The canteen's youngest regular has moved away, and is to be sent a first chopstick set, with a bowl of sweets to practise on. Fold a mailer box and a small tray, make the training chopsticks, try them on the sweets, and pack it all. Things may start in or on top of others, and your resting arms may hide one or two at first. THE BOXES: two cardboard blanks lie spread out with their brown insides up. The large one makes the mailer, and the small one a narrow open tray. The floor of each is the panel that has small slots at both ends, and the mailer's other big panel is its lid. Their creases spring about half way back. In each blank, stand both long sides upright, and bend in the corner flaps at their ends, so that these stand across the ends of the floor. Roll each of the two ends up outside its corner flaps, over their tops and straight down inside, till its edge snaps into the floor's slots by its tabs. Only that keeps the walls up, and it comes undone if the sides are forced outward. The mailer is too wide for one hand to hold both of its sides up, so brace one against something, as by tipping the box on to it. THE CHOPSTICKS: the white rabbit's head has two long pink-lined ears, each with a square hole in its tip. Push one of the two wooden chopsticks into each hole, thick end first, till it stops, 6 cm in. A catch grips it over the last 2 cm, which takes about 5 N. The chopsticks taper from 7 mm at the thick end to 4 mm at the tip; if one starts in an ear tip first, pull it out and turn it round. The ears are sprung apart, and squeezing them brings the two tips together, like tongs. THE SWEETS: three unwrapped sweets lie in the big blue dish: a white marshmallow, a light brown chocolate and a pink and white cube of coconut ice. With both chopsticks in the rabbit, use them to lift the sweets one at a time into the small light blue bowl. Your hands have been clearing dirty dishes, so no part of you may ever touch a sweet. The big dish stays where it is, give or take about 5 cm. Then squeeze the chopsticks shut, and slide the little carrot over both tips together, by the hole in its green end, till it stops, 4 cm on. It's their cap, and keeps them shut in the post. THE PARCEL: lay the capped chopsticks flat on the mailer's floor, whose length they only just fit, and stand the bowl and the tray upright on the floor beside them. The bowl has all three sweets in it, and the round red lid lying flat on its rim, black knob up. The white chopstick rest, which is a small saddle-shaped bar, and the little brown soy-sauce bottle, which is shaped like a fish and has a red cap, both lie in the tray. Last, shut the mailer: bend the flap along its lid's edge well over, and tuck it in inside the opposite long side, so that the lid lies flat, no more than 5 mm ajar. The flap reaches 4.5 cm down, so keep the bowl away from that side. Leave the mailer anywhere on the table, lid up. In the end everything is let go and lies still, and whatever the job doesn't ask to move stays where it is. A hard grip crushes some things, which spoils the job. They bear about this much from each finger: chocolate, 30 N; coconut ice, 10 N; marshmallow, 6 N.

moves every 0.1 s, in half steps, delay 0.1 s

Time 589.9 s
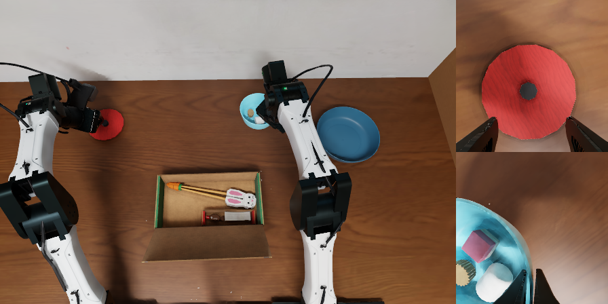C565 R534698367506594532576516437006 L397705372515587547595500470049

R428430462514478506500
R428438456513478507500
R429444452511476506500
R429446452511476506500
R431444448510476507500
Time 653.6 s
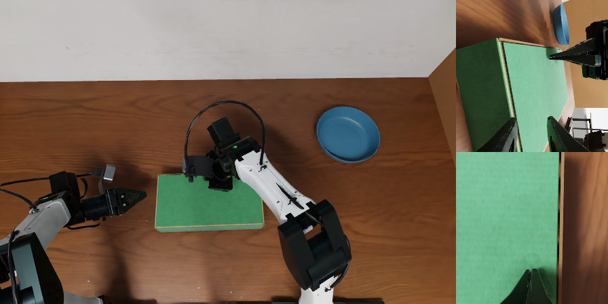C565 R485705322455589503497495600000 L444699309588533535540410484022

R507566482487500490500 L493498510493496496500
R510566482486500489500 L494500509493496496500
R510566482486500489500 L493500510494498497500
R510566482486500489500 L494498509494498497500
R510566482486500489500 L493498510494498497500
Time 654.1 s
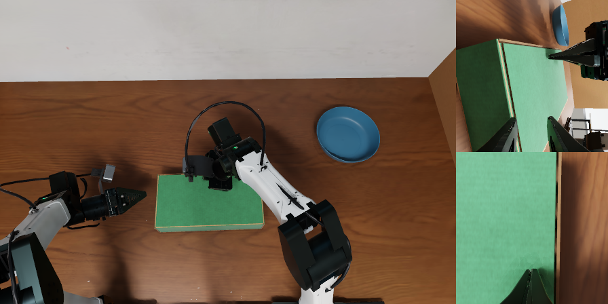C565 R484705322454589504497494600000 L444698309588533536540410485022

R510566482486500489500 L494500509494498497500
R508566480484500487500 L494502509496498496500
R508566480486500489500 L494502509496498496500
R510566482486500489500 L496502507494498497500
R510566482486500489500 L494502506494498497500
R510566482486500489500 L494502506494498497500
R510566482484500487500 L493502507494498497500
R510566482484500487500 L494502509494498497500
R510566482486500489500 L494502509494498497500
R510566482486500489500 L494502509494498497500
R508566480486500489500 L494502509494498497500
R508566480486500489500 L494502509494498497500
R510566482484500487500 L494502509494498497500
R510566482484500487500 L496502504494498497500
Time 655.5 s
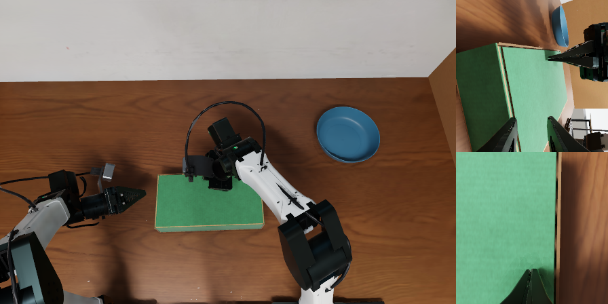C565 R484705322454588504497494600000 L443698310588532536540410485022

R510566482486500489500 L497502503
R510566482486500489500
R510566482486500489500
R510546482484500487500
R510526479484500487500
R507506484487500490500
R504488493491500492500
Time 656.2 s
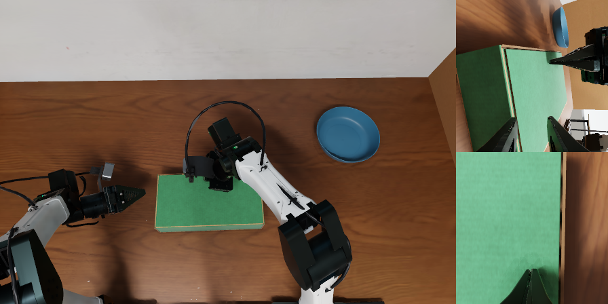C565 R485705320456590502497497600000 L443698310588532536539409486022

R500470500496500496500
R494454509
R521442510501498501519
R551434511503498503519
R576426517506498503534
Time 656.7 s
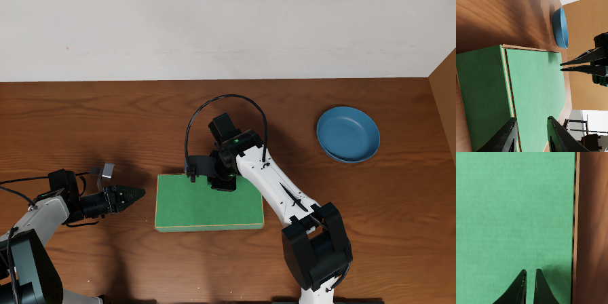C565 R490700318461592496498504600012 L443698310588532536539409487022

R582418520510498507521
R579418517510494507530
R579422511509492508521
R544444513509492508510
R511466511509492508500
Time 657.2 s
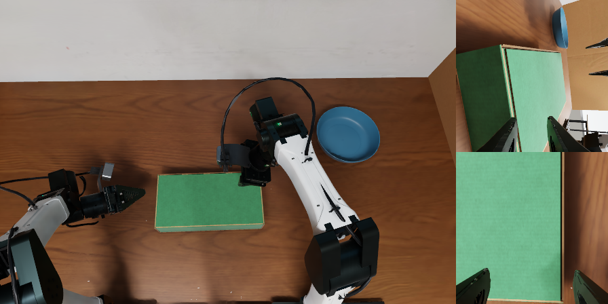C565 R510687320462592497501503600059 L443698310588532536539409487022

R490480507506492508500
R486484500501494507500
R484484501501496507500
R486484503503496506500
R486484503503498506500
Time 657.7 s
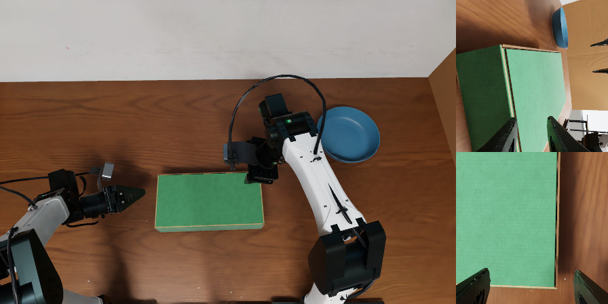C565 R512686320461592498498501600059 L443698310588532536539409487022

R486486503503498506500
R486486503501498507500
R486486500500498506500
R486486500500498506500
R486486503503498506500
R486484503503498506500
R487486501500498506500
R487486501500498506500
R486486503503498506500
R484486504503498506500
R486486503500498506500
R487486501
R486486503503498506500
R486488503503498506500
R486488500
R487488499
R489488500
R489488500
R487488499
R487488499
R487488499
R487488499
R487488499
R489488500
R490490501
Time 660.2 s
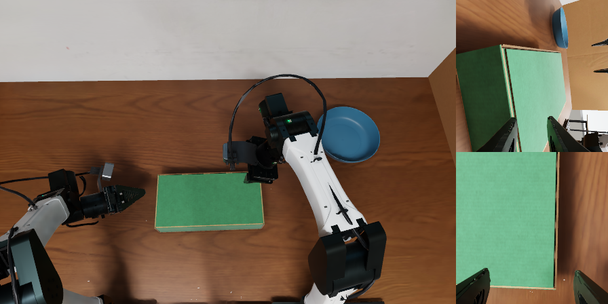C565 R512685320460592498498501600059 L443698310588532536539409487022

R492492503
R493494501
R493494501
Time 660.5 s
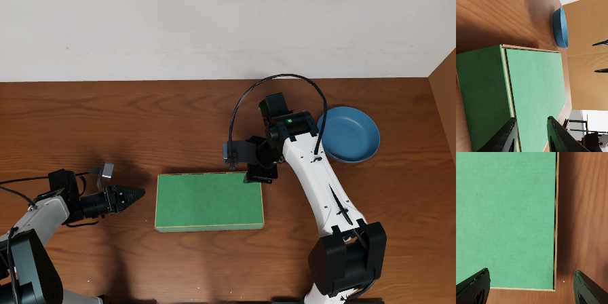C565 R511685320459591498498501600059 L443698310588532536539409487022

done
